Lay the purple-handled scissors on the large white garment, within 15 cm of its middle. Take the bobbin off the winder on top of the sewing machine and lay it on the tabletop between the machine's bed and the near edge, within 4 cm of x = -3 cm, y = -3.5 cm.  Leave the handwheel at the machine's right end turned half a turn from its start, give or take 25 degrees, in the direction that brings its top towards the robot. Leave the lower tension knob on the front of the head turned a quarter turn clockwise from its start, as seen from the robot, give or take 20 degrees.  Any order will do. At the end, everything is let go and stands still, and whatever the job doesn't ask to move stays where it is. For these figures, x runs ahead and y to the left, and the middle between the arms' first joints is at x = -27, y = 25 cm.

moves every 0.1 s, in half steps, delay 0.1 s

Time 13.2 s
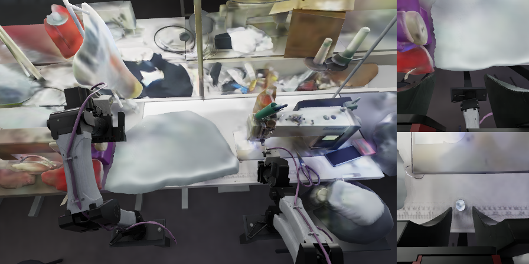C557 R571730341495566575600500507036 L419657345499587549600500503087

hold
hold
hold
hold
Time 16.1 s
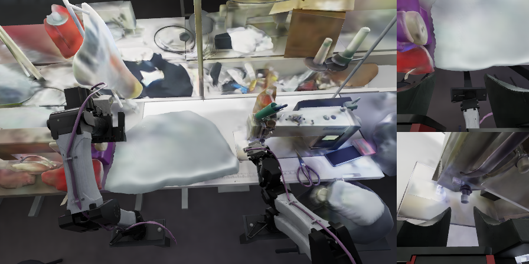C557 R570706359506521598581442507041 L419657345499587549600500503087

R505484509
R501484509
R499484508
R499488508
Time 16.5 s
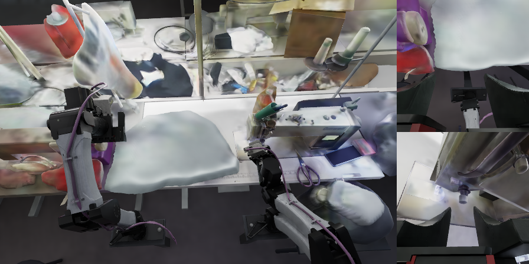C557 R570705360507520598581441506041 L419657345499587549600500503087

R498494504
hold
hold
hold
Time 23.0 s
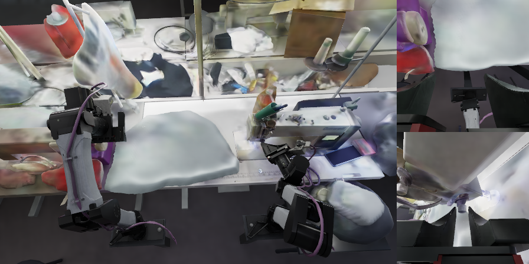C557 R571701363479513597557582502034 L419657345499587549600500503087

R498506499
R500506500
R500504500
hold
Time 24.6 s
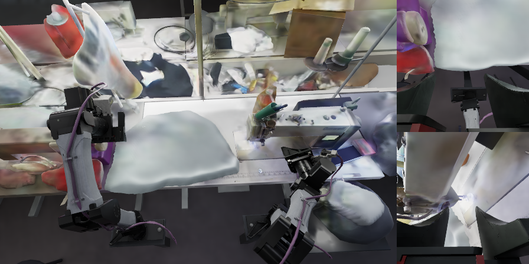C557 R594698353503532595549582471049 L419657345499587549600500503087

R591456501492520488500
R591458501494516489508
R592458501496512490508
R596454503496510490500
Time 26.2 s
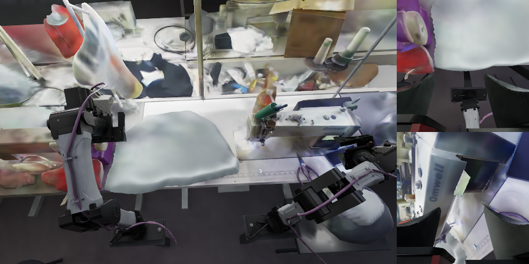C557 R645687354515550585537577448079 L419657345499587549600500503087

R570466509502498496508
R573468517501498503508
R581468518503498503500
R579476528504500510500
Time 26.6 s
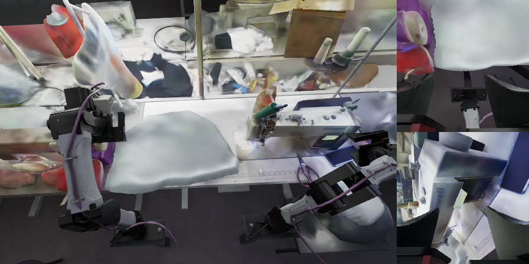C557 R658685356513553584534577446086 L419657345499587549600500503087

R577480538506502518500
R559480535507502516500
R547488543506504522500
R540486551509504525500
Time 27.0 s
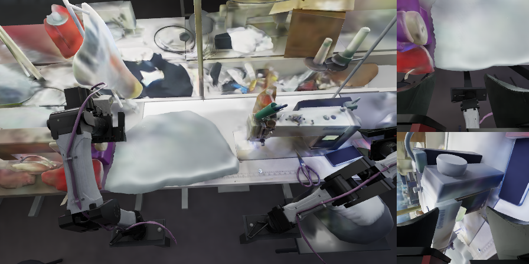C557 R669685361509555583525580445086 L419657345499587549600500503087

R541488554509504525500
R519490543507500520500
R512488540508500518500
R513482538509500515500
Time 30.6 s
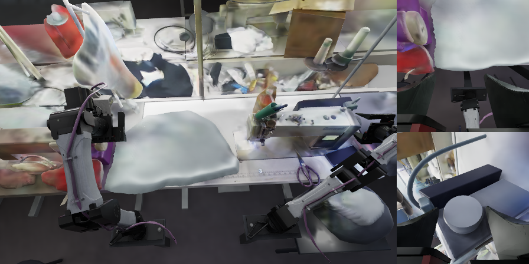C557 R678693387497551586501586449086 L419657345499587549600500503087

R504502500498504499468
R503504499497504501481
R502500501497504501487
R502500501497504501487
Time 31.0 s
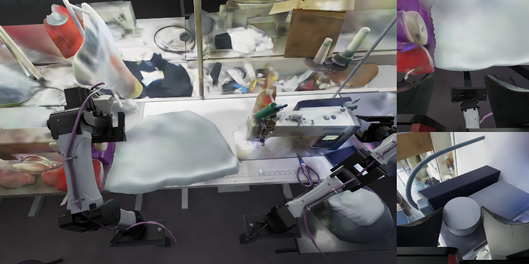C557 R679693386497552586502586448068 L419657345499587549600500503087

R502500501498504499487
R505492504512502498490
R508484508523502497490
R505480509531504498490
R506478507532506496490
R504474506534510497490
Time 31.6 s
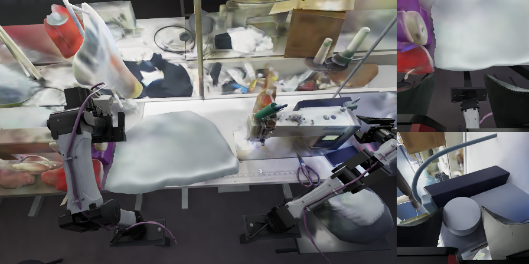C557 R679693387493536593501593464068 L419657345499587549600500503087

R503472503536512497490
R501470503538512498490
R500470500537512500490
R498472499537510505490
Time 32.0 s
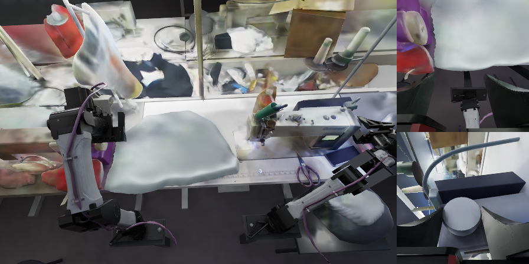C557 R679692386494512599502599488068 L419657345499587549600500503087

R497474497540506508490
R497478497538504512490
R497482497533504514490
R501490498526502515490
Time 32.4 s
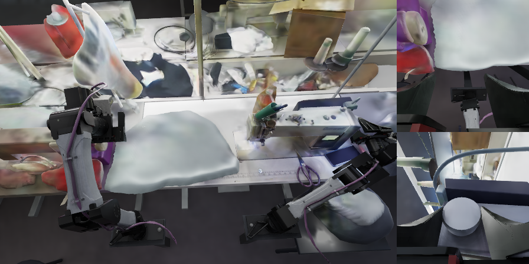C557 R679692386498488599503599512067 L419657345499587549600500503087

R504496502522500515490
R504496502512498514490
R504496502504498512490
R502496501499498513521
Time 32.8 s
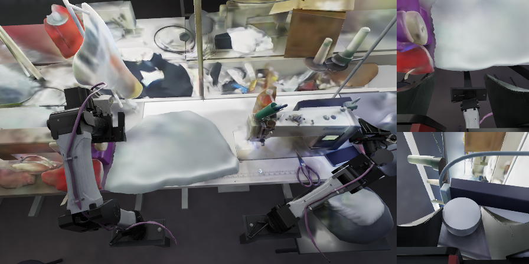C557 R679691386499477597503597523067 L419657345499587549600500503087

R502496501499498513521
R502496501500498511516
R504498502
R504498502
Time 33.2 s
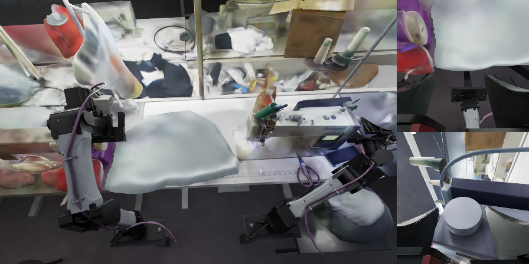C557 R679691385498477597497597523086 L419657345499587549600500503087

hold
R517502485500506500500
R528502468500510500500
R540504450498514499500
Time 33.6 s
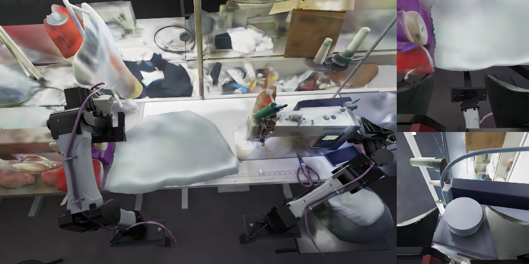C557 R679691385498477597496597523086 L419657345499587549600500503087

R550504432496516498500
R543506427481514499500
R524506432464510498500
R492484451455502488500
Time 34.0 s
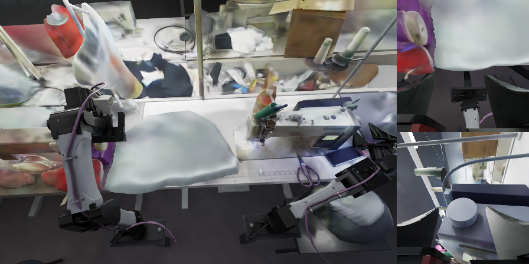C557 R687696378507486599488598515086 L419657345499587549600500503087

R471446466457494467500
R465430475461488454500
R471438477460486449500
R482442482461484447500
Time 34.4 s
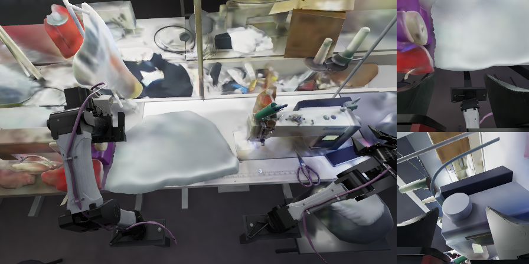C557 R684696375503517599474595485086 L419657345499587549600500503087

R489436485462484445500
R496428490463484443500
R500428496460484445500
R501454513470486451500
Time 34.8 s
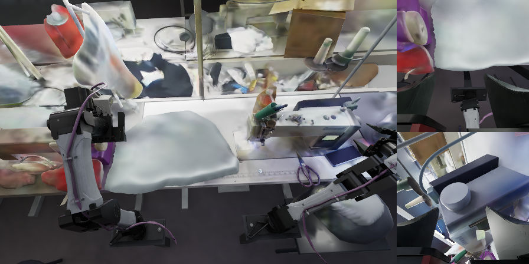C557 R680689372496541591481589459086 L419657345499587549600500503087

R505496526479488463500
R504542536485492483500
R505556541490496492500
R503548545495498496500
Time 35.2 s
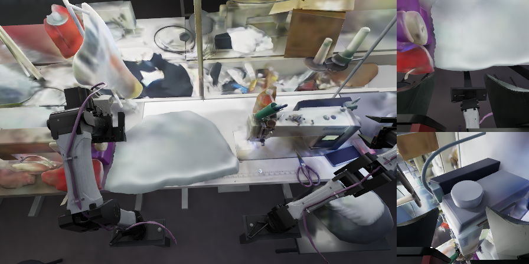C557 R679686377498551586498586449086 L419657345499587549600500503087

R501534546
R500530541
R503526536
R504516521
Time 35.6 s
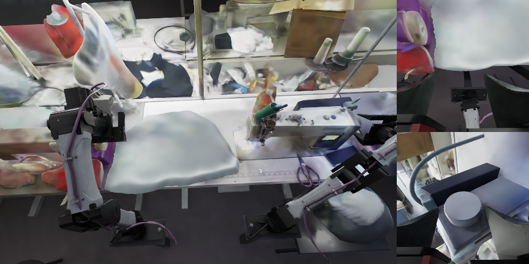C557 R678692385498552585500585448086 L419657345499587549600500503087

R506506511
R507500505502500496468
R507498503502500496468
R506500502502500496481
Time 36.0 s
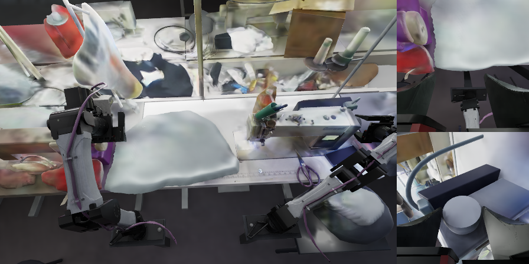C557 R678693386498553585499585447071 L419657345499587549600500503087

R506500502502500496486
R506502502502500496486
R506502502502500496486
R508494506513498495490
R511486509525498493490
R510482508535500493490
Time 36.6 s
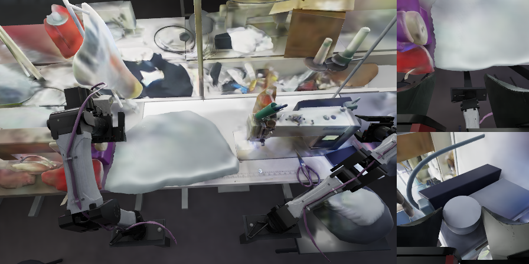C557 R678693386496549587499587451069 L419657345499587549600500503087

R508478508536504491490
R507476505535508493490
R505474504537510494490
R502472501538512496490
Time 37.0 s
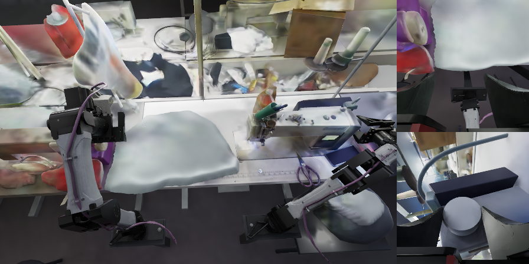C557 R679692387493524597501597476069 L419657345499587549600500503087

R499472497538512503490
R496474494537510509490
R494478493540506514490
R494480493538502518490
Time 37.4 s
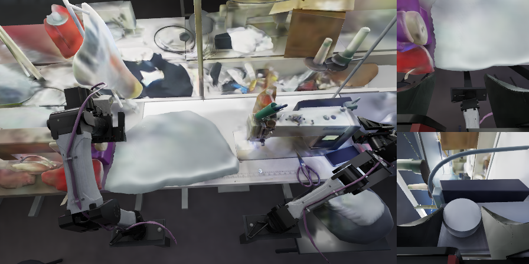C557 R679692387497500600505600500068 L419657345499587549600500503087

R496484494534500518490
R497492497527498520490
R501498498519496521490
R501498498509496519490
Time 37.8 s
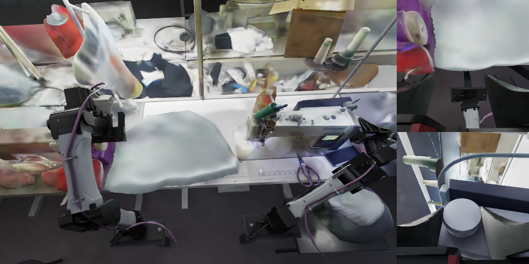C557 R679691386500478598505597522068 L419657345499587549600500503087

R501500498503496519490
R498500499499496517520
R498500499499496517520
R498500499499496513515
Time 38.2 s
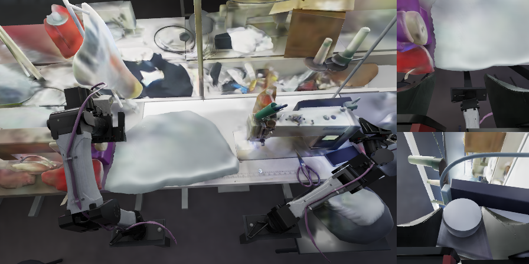C557 R679691386499477597502597523078 L419657345499587549600500503087

R500502500499498508500
hold
R500504500
R511504483500504500500
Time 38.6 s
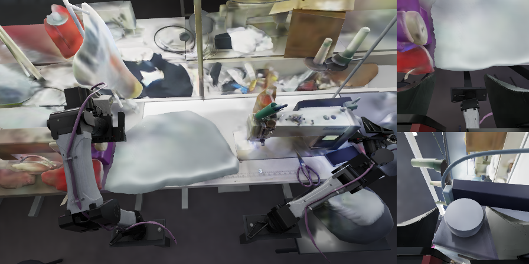C557 R679690386499477597497597523086 L419657345499587549600500503087

R525506467500508500500
R534506454498510499500
R537508446496512498500
R538508444496512498500
R527508455496510498500
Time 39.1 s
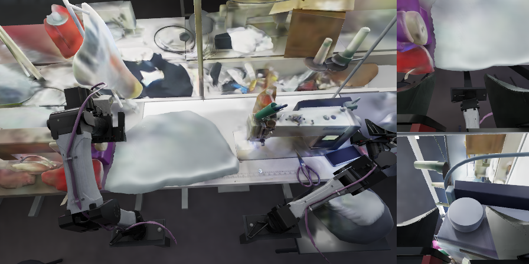C557 R683690381503477597497597523086 L419657345499587549600500503087

R515508463487506499500
R507506466478504500500
R500492463477504493500
R496456462483502478500
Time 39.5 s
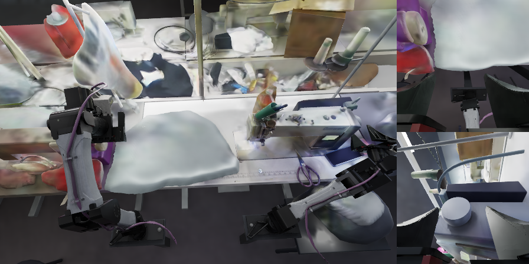C557 R686699378506489599485598512086 L419657345499587549600500503087

R496442468490502472500
R490450472480500475500
R485464474469498481500
R484462476475496472500
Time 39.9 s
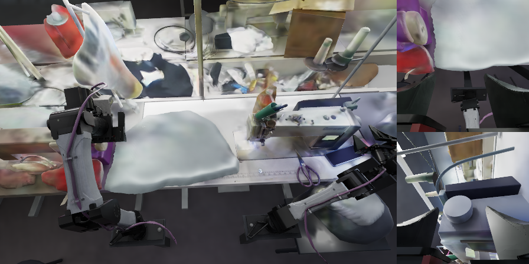C557 R686697376506500600483599501086 L419657345499587549600500503087

R488448476491496459500
R498452480500498463500
R501458481503500473500
R501458481501500481500
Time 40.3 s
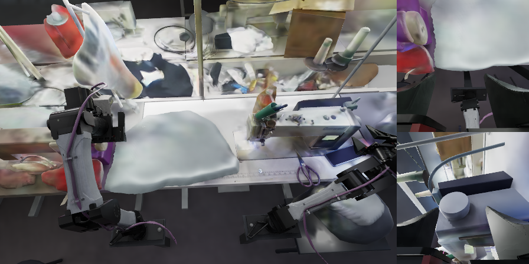C557 R684696376503509600490599492086 L419657345499587549600500503087

R503458482502500484500
R502460484503500486500
R499472491504500491500
R499488497
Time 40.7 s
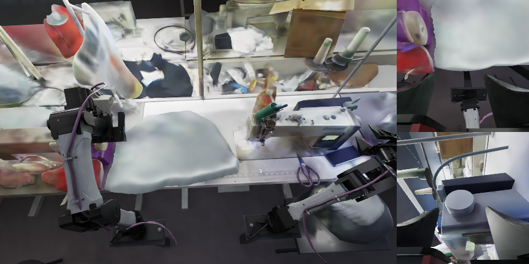C557 R684691373504507600498600493086 L419657345499587549600500503087

hold
R497506501
R500506500
R500506500
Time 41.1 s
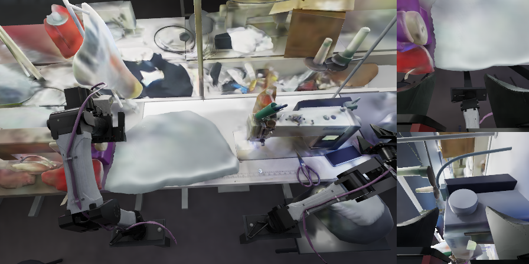C557 R684691373504507600499600493086 L419657345499587549600500503087

R498506499
R500506500
R500506500
R497506501
R498506499
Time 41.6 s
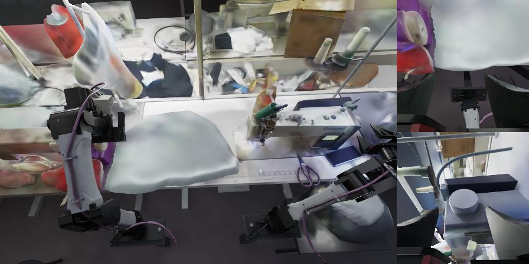C557 R684690373504506600499600494086 L419657345499587549600500503087

R500506500
hold
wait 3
R494498500482500501500
R489494495465498501500
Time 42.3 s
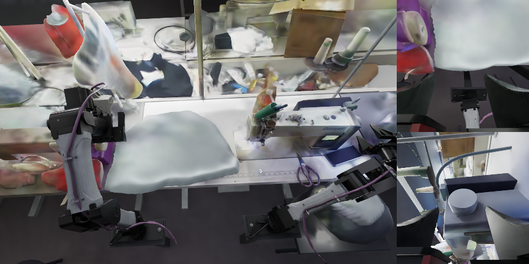C557 R683693373503511599490599489086 L419657345499587549600500503087

R492466499458494481500
R500426504461490454500
R504416506462486445500
R501428509459486448500
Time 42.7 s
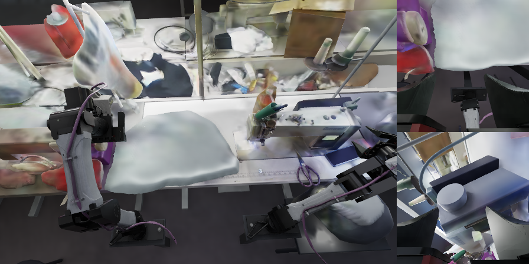C557 R680693371497535594478591465086 L419657345499587549600500503087

R500460526469486455500
R506502539478488465500
R505548550483492484500
R503570555487494495500
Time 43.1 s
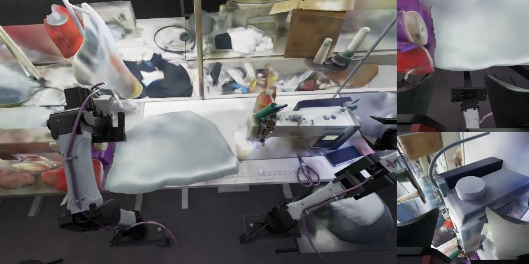C557 R679681374500548588498588452086 L419657345499587549600500503087

R502564559492496499500
R501550561494496498500
R500538556
R503534551
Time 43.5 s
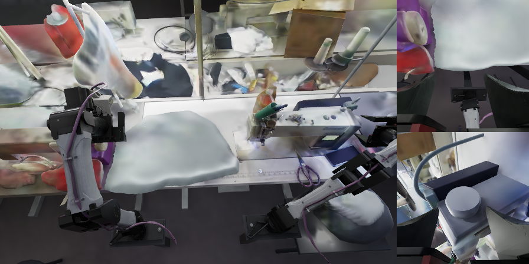C557 R678690382498551586500586449086 L419657345499587549600500503087

R503528536
R503522523
R504518517498500499468
R505516515498500499468
